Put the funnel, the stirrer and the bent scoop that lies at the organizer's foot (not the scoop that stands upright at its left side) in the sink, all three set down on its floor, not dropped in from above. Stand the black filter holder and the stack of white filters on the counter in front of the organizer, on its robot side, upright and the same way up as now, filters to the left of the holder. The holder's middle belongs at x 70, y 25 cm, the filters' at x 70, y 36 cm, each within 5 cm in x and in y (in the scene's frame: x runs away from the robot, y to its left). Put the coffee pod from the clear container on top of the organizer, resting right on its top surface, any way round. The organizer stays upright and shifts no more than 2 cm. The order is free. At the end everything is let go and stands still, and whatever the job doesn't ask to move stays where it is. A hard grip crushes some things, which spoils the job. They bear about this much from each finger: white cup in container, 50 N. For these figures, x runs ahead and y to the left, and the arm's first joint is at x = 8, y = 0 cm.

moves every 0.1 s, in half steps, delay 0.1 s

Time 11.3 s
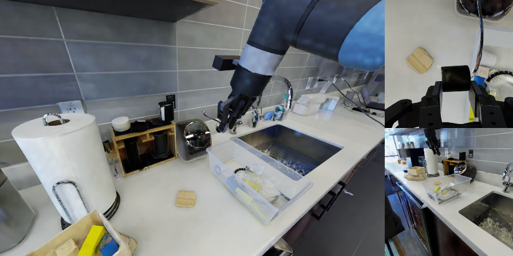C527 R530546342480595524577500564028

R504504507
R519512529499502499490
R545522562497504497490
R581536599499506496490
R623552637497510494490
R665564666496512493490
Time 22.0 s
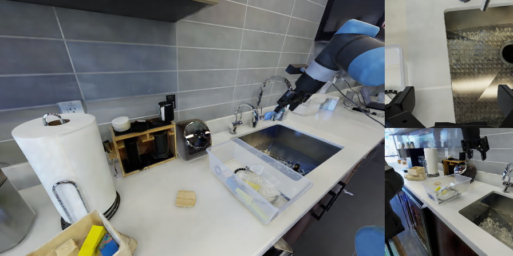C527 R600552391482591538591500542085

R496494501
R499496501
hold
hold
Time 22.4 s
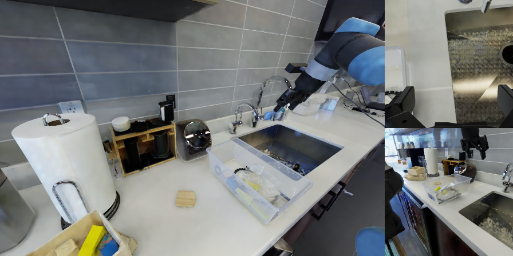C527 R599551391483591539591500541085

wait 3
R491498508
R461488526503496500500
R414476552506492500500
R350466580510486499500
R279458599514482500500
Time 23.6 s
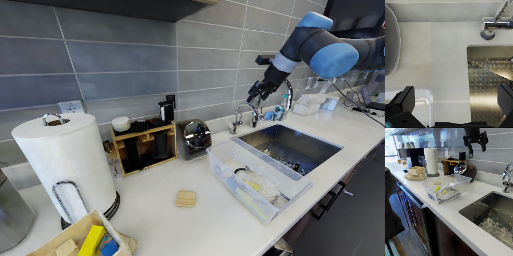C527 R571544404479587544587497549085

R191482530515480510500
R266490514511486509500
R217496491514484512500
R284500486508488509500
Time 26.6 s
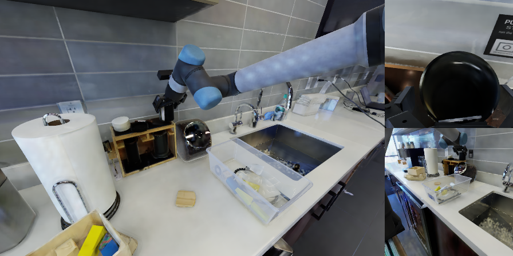C527 R475558410459577550577500564085

R500500503
R501500501
hold
hold
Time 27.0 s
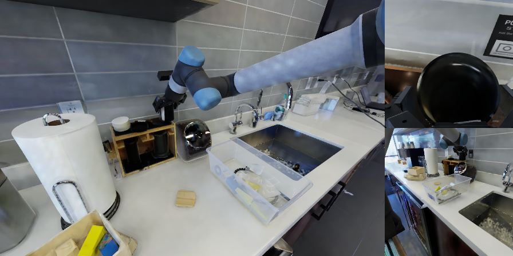C527 R475559411459577550577500564085

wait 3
R500500497500500500460
R500500497500500500460
R500498497500500500460
hold
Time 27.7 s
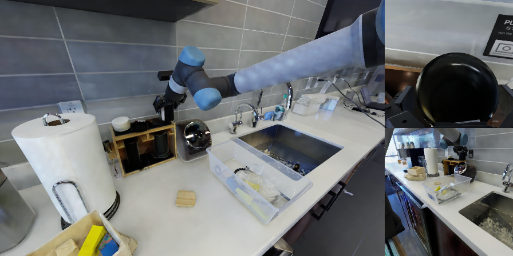C527 R475559411459577550577500564080

R500498500500500500460
R500498500500500500460
R500498500500500500460
R500498500500500500460
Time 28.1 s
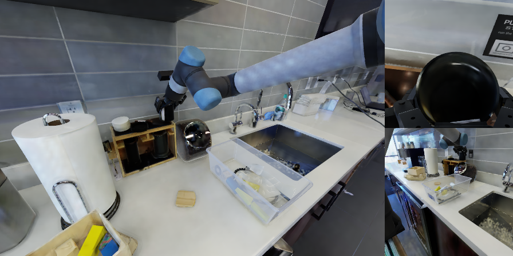C527 R475559411459577550577500564066

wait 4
R503482494
R506464489
R515442461
R521428435
R529418409
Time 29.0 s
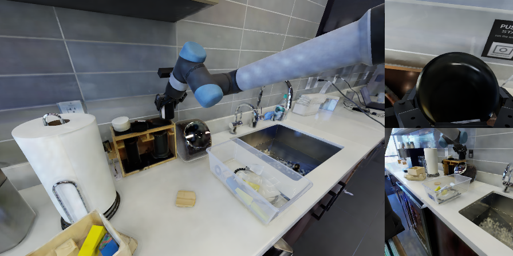C527 R476555409459576550577500564066

R533416390
R538414381
R538414375
R541414372
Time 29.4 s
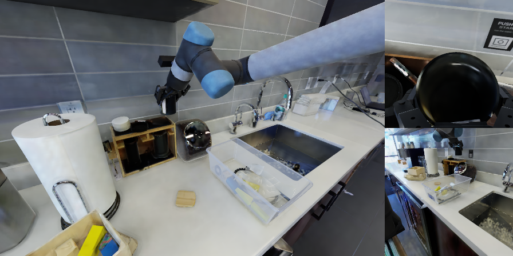C527 R479546399459576550577500564066

R541414372
R530436402
R521458433
R512478461
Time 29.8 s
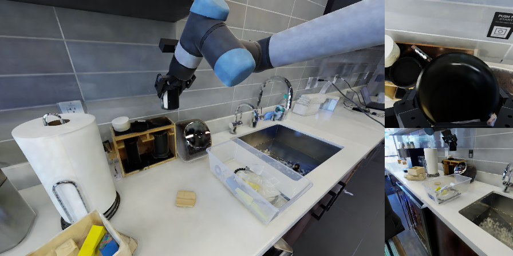C527 R484534383459576550577500564066

R506492480
R503500492
hold
R498506504
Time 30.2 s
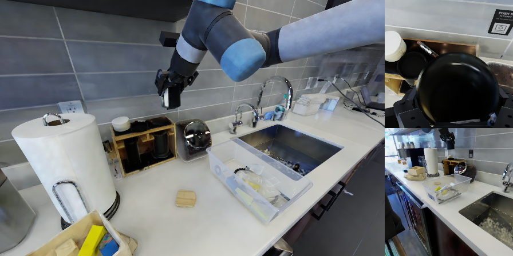C527 R486532379459576550577500564066

R498506507
R498504507
R498504507
R497504506
R497502506
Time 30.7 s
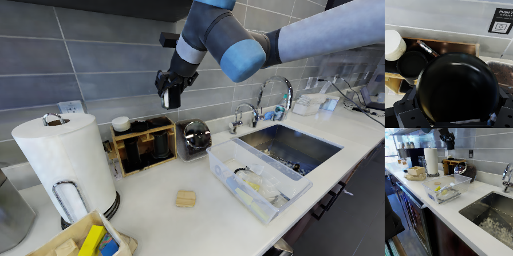C527 R486532379459577550577500564066

R498500504
R500496503
R499496501
R500496500
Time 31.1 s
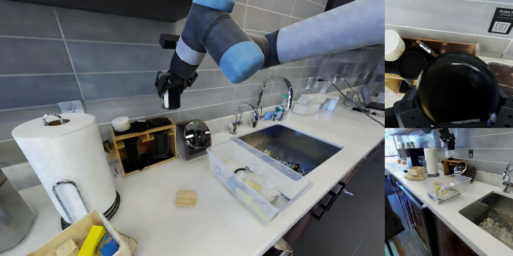C527 R486533379459577550577500564066

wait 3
R496518498499502499490
R489568497499508499490
R479642490496518498490
R476724475496528498490
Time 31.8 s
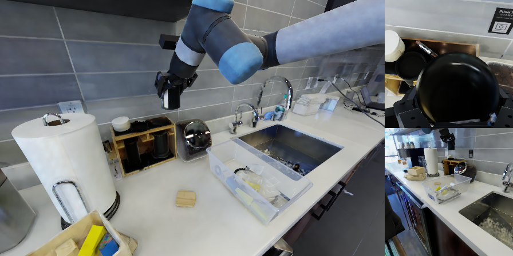C527 R485535380460577550578500563066

R481700474496526498490
R490748457497532497490
R504776435499538499490
R508728442499530499490
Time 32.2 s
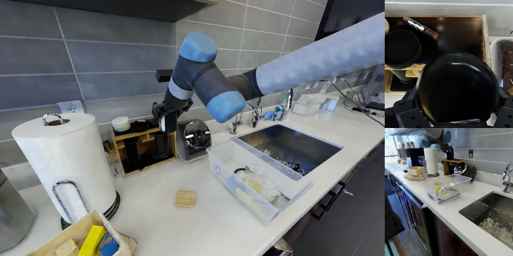C527 R482555378465577553583501555066

R524746424501534499490
R540738415501534499490
R537686429501526499490
R544670427503524500490
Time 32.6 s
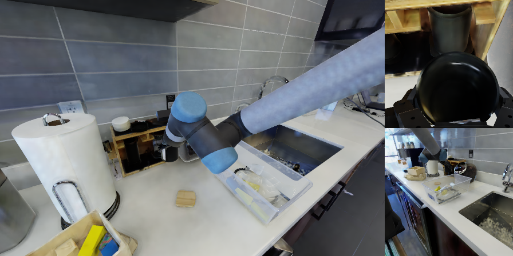C527 R484588370473577558591500541066

R539630440503520500490
R531592454503514500490
R522560468501508499490
R513534479
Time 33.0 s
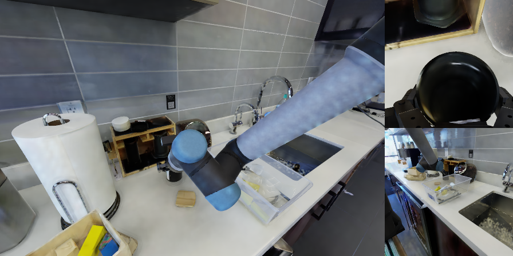C527 R488604363478576561594500533066

R509520486
R506512492
R504510493
R504508493
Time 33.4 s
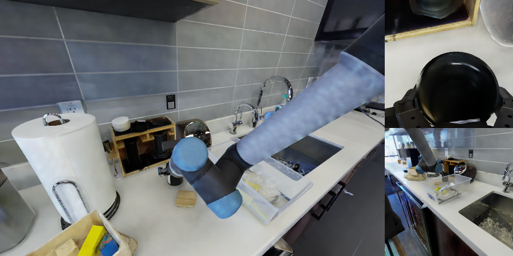C527 R489606361479576561595500532066

R503506494
R503502497
hold
hold
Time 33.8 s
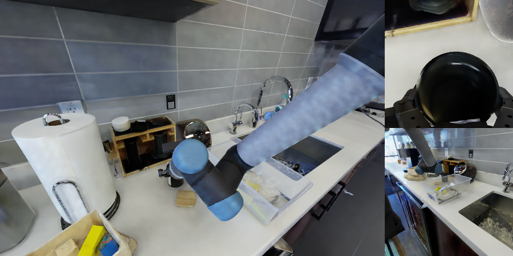C527 R490607361480577561595500532066

hold
hold
R499498501
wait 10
R499498501500500500519
R499498501500500500519
R500498500500500500519
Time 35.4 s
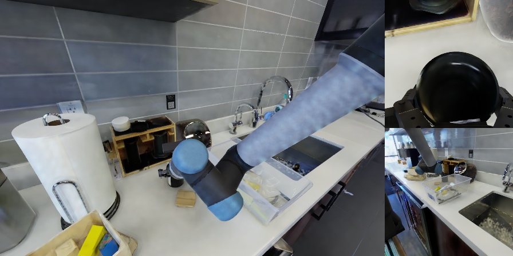C527 R489607361480577561595500532066

R500500500500500500519
R500500500500500500519
R501500501500500500505
hold
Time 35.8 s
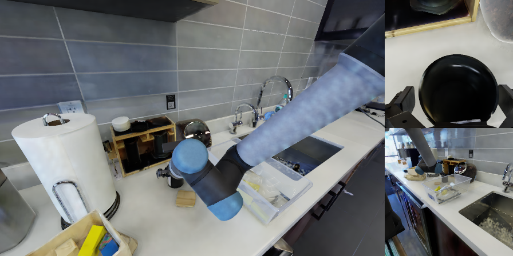C527 R489607361479577561595500532085

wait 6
R506468480
R512436461
R511404448
R507382441500496500500
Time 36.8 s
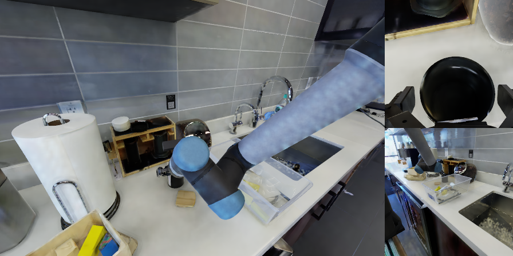C527 R490604359479576561595500532085

R472374465500480500500
R442374492499466499500
R410378519499452499500
R389378540499444499500
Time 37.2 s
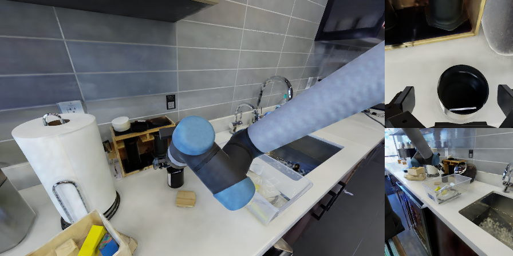C527 R489591355477576560593500536085

R376380553500440500500
R371380560500438500500
R401408547500454500500
R400410549500460500500
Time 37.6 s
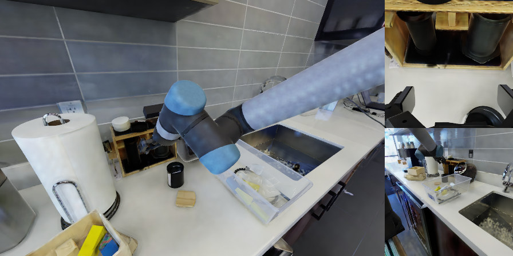C527 R475577360464577553582500557085

R397412552500466500500
R384408558500476500500
R376402564500482500500
R368398568500490500500
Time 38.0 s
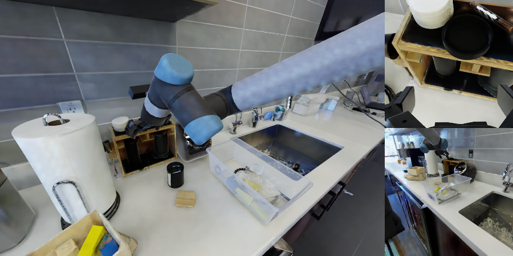C527 R461563367454576546571500570085

R367398569
R397424552
R429450532
R457476516
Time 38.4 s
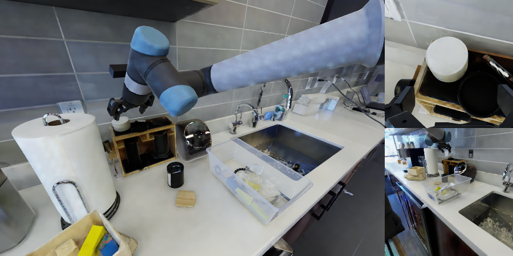C527 R446551375453576545569500573085

R477492505
R490502501
R499506499
R503508497
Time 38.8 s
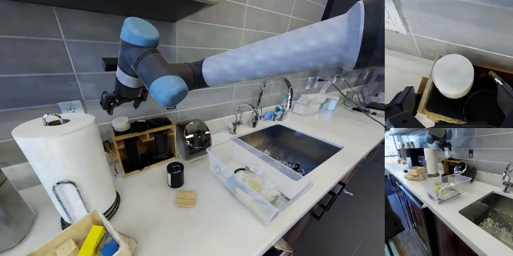C527 R442548377453576544569500573085

R506508497
R506506497
R506504497
R506502497
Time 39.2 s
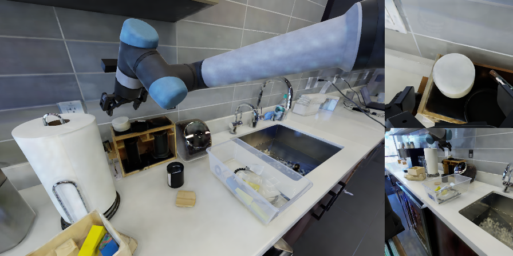C527 R442549377453577544569500573085

R504498499
R503494500
R501494501
R501494501
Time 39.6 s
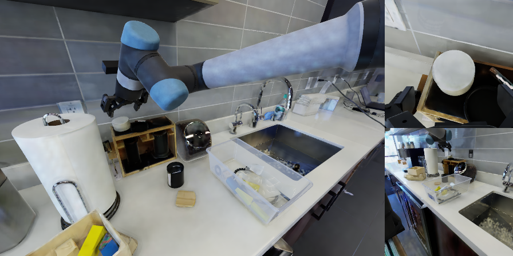C527 R442549376453577544569500573085

R500496503
R500496503
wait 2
R478528521
R441588554
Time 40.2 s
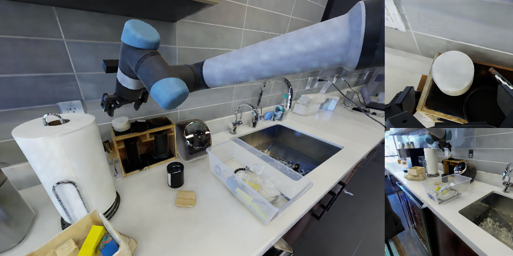C527 R442549377453576544569500573085

R425622569
R432612562
R451586544
R471554525
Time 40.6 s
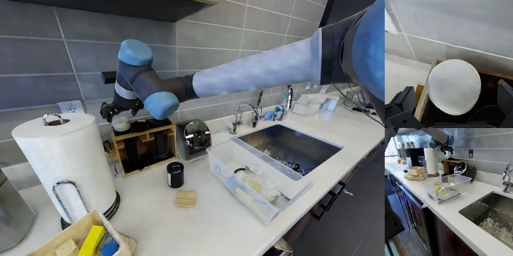C527 R436559383453576544569500573085

R484532512
R491520505
R496512501
R500506500
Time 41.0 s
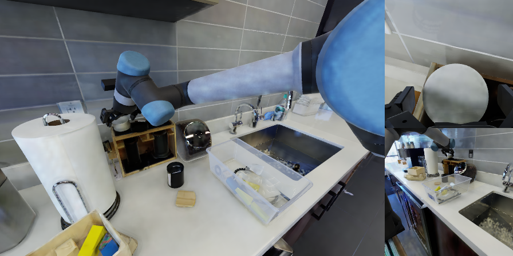C527 R433564385453576544569500573085

hold
hold
R503496497
R503496497
R503496497
R501496499
R501496499
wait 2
